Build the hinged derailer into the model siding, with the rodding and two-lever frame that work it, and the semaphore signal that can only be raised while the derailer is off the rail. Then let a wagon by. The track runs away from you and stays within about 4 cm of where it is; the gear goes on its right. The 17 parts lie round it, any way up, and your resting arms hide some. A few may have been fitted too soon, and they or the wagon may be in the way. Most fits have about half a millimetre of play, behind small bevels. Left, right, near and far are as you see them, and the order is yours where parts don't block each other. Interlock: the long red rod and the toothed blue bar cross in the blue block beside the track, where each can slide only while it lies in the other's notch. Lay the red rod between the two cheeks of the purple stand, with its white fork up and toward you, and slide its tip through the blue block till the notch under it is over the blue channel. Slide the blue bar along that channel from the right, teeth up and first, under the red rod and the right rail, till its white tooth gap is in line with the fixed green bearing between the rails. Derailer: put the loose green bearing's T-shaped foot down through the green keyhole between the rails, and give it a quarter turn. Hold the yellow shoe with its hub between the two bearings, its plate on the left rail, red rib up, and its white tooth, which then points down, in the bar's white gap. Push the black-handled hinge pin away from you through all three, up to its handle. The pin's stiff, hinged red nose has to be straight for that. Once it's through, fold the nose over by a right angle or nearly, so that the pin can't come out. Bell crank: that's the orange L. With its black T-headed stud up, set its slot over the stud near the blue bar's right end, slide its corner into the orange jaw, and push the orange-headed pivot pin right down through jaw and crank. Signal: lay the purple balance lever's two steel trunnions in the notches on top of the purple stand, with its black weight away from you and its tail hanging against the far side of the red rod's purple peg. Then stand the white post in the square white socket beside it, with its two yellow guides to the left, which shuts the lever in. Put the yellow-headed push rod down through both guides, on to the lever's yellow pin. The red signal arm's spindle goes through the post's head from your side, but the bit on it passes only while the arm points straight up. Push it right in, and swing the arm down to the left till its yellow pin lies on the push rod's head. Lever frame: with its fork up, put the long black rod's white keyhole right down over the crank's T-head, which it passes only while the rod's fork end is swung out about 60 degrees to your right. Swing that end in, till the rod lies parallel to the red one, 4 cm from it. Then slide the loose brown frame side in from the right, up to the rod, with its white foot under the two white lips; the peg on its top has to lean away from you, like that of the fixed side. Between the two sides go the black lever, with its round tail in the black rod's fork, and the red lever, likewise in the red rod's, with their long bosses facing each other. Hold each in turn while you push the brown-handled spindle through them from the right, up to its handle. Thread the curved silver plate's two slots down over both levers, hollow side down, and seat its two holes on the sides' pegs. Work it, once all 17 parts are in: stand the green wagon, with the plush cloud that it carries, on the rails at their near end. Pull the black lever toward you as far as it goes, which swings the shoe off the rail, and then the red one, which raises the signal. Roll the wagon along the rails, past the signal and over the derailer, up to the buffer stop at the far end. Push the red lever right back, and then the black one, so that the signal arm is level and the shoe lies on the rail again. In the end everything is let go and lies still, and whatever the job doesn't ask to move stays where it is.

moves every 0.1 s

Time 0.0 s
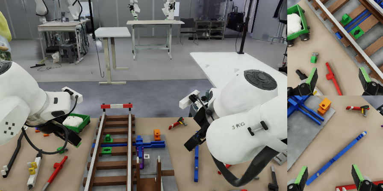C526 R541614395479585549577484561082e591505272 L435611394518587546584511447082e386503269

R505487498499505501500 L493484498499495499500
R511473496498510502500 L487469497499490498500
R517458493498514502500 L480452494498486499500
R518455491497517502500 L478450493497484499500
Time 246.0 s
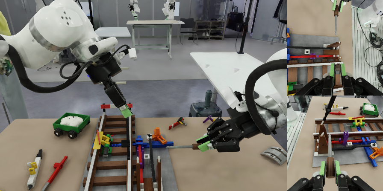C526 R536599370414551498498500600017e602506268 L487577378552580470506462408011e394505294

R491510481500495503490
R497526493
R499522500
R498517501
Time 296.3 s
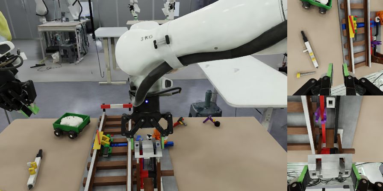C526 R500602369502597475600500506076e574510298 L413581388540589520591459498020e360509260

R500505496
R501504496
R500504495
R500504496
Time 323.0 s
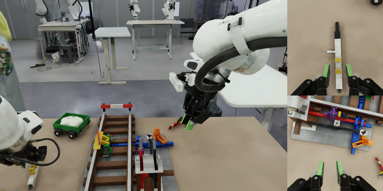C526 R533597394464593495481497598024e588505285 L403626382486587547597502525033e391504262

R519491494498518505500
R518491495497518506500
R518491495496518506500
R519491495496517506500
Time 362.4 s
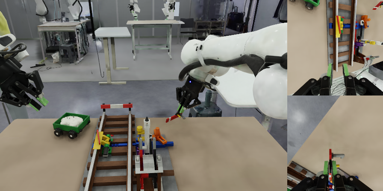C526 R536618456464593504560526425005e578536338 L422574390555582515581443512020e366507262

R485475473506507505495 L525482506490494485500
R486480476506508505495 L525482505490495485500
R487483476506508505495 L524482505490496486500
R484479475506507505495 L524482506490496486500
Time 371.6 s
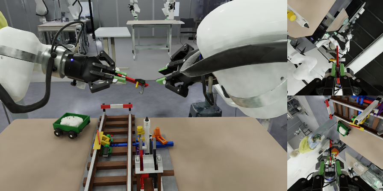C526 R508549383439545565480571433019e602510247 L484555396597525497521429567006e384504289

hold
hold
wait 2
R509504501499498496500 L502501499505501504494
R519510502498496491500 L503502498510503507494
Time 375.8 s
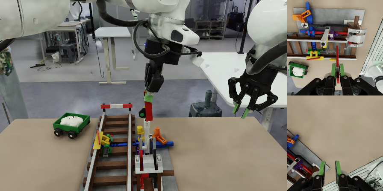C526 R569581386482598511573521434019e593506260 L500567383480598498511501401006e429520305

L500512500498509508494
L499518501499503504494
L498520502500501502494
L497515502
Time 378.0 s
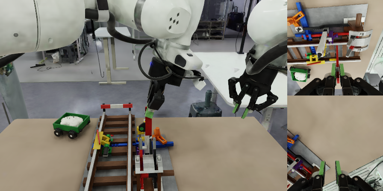C526 R569581386482598511573521434019e593506260 L500580383474596499505500400006e431522305

L498501501
hold
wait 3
L500500502
L500500504499498500494
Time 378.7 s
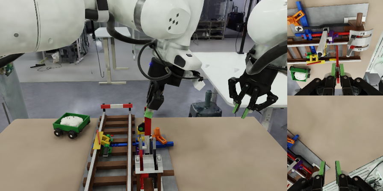C526 R569581386482598511573521434019e593506260 L500580384473596499505500400006e431522305

L501500505
L501500505
L501500504
L500499504
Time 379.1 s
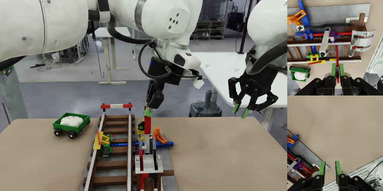C526 R569581386482598511573521434019e593506260 L500580386473596498507500400006e432523307

L500500505
L501500505
L501500503
hold
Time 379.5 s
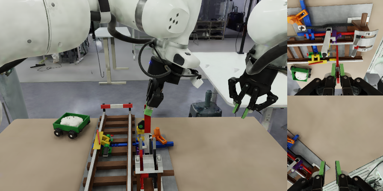C526 R569581386482598511573521434019e593506260 L500581387473596498507500400006e433525308

hold
hold
L501499502
L500499505
L500500508
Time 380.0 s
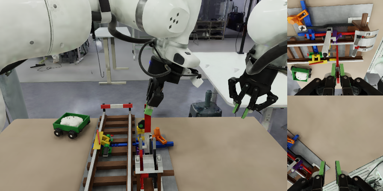C526 R569581386482598511573521434019e593506260 L500580388473596498507499400006e434525309

L499500508
L500500507
L500499506
L500499507
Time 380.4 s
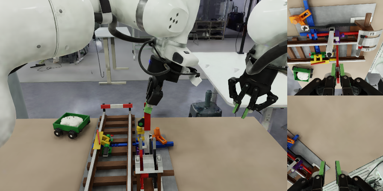C526 R569581386482598511573521434019e593506260 L499581391473596497507499400006e435527311

L500499508
L500499505
L500499502
hold
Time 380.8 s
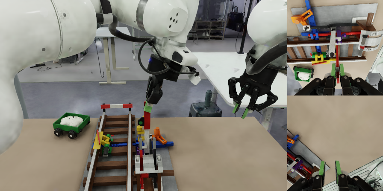C526 R569581386482598511573521434019e593506260 L499581393473596497507499400006e434528311

hold
L497500500501500494494
L495500500501500489494
L490501499501500484494
L489501499502500483494
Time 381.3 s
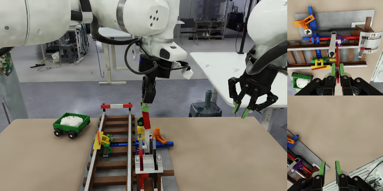C526 R569581386482598511573521434019e593506260 L497581393490599498507499400006e424518306

L490503499502500481494
L490504499502501481494
L491504499501500481494
L492505499501500482494
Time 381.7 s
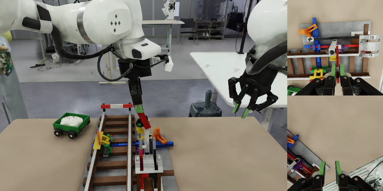C526 R569581386482598511573521434019e593506260 L493581392517599500506499400006e408509298

L493506499501500481494
L492507498502500481494
L492507497502500481494
L493507497502500481494
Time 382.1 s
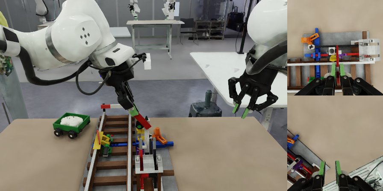C526 R569581386482598511573521434019e593506260 L490584392542590502506500400006e397505292

L494508498501500481494
L495508498501500481494
L495508499501500481494
L495507499502500481494
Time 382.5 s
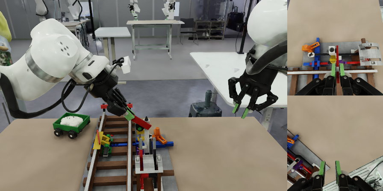C526 R569581386482598511573521434019e593506260 L487587391565576503506499400006e391504289

L496508499502500481494
L498508499501500481494
L498508500501500481494
L498508500502500483494
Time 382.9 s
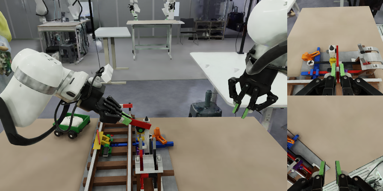C526 R569581386482598511573521434019e593506260 L486590391583556505506500400006e388504290

L499505500501500489494
L500504500501500491494
L501504500501500490494
L499508500501500487494
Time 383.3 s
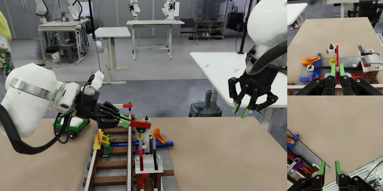C526 R569581386482598511573521434019e593506260 L485592391591542505506500400006e389504292

L500505500500500492494
L500503502500500492494
L500503500501500490494
L499506500501500493494
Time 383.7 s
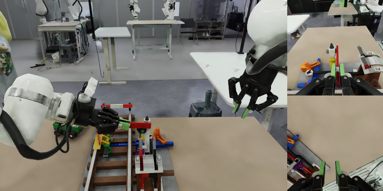C526 R569581386482598511573521434019e593506260 L485594391595530505506500400006e392505294

L499503500
L501498500
hold
hold
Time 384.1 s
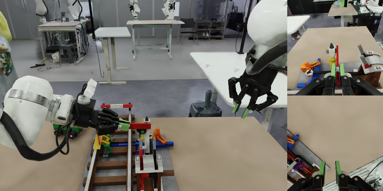C526 R569581386482598511573521434019e593506260 L485594391595530506506501400006e393505295

hold
hold
L500500500499500500514
L499500500499500500512
L499500500500500500512
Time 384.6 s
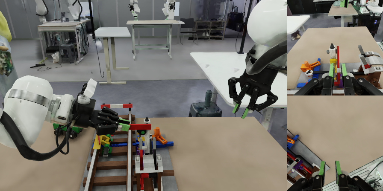C526 R569581386482598511573521434019e593506260 L485594391595530506506500400016e392505295

hold
hold
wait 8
L494498500
L489496499
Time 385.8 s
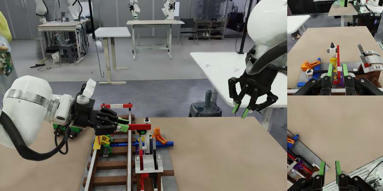C526 R569581386482598511573521434019e593506260 L484594391595530506506501400018e392505294

L486495499
L493497498
L496499499
L496499499
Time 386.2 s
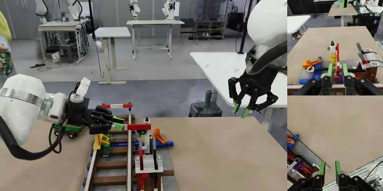C526 R569581386482598511573521434019e593506260 L480593391595530506506501400018e389504293

L493497500
L492497499
L493497499
L495498499
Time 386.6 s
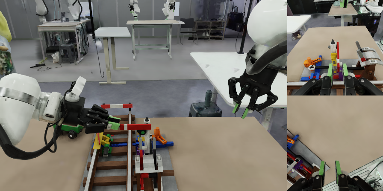C526 R569581386482598511573521434019e593506260 L477592391595530506506501400018e387504292

L497498500
hold
hold
hold
L499488503500500501493
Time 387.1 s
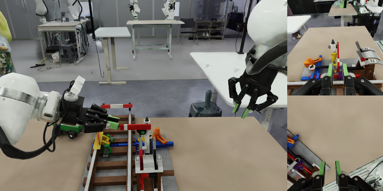C526 R569581386482598511573521434019e593506260 L477591391595530506506500400017e386504291

L496476506500500502493
L488480516501501508494
L481495522502501513500
L480508528502501515500
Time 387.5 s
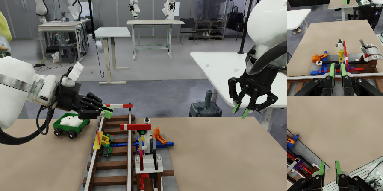C526 R569581386482598511573521434019e593506260 L471586398591542506504504400011e385504291

L482510528502502513500
L481513527502502513500
L480513527501502513500
L481511526501502514500
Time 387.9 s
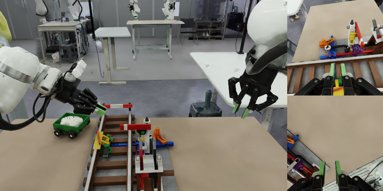C526 R569581386482598511573521434019e593506260 L462591409581559505501507400011e391505296

L480511527502502514500
L481511527502502513500
L481512526501502513500
L480512527501503513500
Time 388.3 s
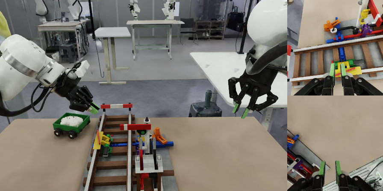C526 R569581386482598511573521434019e593506260 L453596420568573504496510401011e398508303

L481511528501503513500
L480511527501502513500
L480511527501502513500
L481511526500503513500
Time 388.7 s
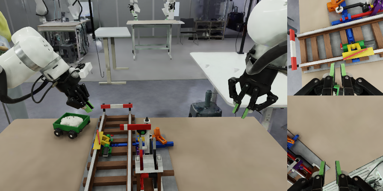C526 R569581386482598511573521434019e593506260 L444601431552585504490510401011e406513312

L481511527500503513500
L481511528500503514500
L481510527501503513500
L480510527500503513500
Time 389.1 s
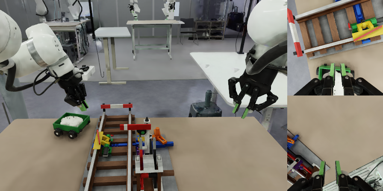C526 R569581386482598511573521434019e593506260 L435606442535594502484508402011e412521322

L481511527500503513500
L481511527500503513500
L482511527500503513500
L489506516499502508500
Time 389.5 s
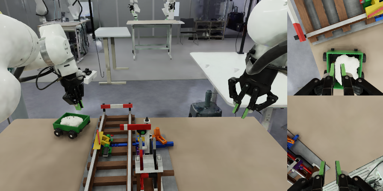C526 R569581386482598511573521434019e593506260 L426611452517599501479505402011e416531331

L492504514499502506500
L492504514500502506500
L489507516500502507500
L495506511500501505500
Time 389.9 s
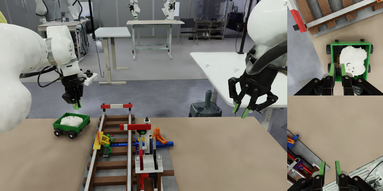C526 R569581386482598511573521434019e593506260 L422614457508600501476502403011e416538336

L497504508500501504500
L497503507500501503500
L497506507500501503500
L498506506
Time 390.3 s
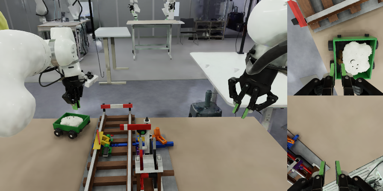C526 R569581386482598511573521434019e593506260 L420615460503600501475501403011e416541339

L499504505500501502500
L498504505500501502500
L498505506499501503500
L500504504
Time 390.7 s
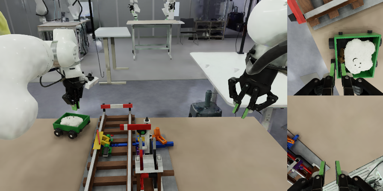C526 R569581386482598511573521434019e593506260 L418617461500600500474500403011e416544341

L501501503
L502500500
L503500500
L503500500
L503500500
L502500500
L502500500
L502500500
L502500500
L502500500
L502500500
L502501500
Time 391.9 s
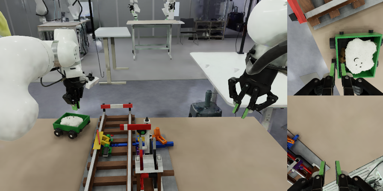C526 R569581386482598511573521434019e593506260 L419617462500600500474500403011e416545342

hold
hold
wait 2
L500509500
L500516500
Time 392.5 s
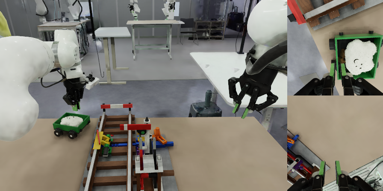C526 R569581386482598511573521434019e593506260 L419619462500600499474499403011e416545342

L500517501
L501513501
L501508501
L500509501
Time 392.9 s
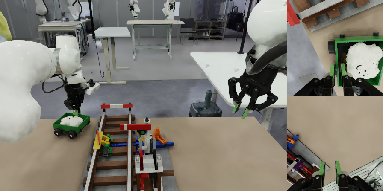C526 R569581386482598511573521434019e593506260 L419624462500600499474499403011e417546342

L501509501
L501506500
L500505500
L500506500
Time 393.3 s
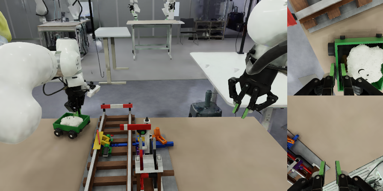C526 R569581386482598511573521434019e593506260 L419627462500600499474499403011e417547342

L500507501
L501505501
hold
L500499501501500500489
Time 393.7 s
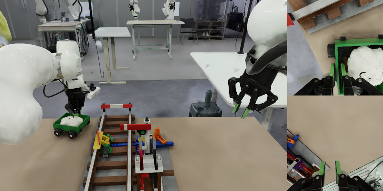C526 R569581386482598511573521434019e593506260 L419629462500600500474500403010e417547342

L500499500501500500489
L500500500500500500491
L500500499500500500495
L500500500500500500495
